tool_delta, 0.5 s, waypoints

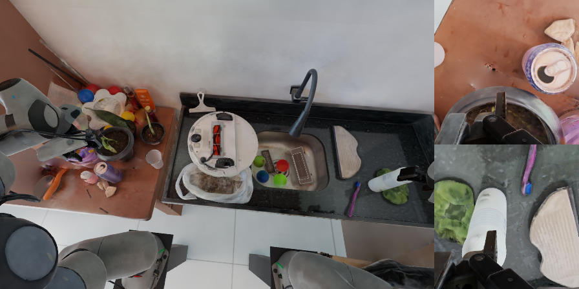R 652 661 179, 7 98 16, -90 0 43, 75. L -491 721 305, 10 98 -14, -91 3 -42, 75. Camera 949, 0 90 44, 100 0 0

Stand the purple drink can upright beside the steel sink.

R500500500500500500501 L491513497496500500501
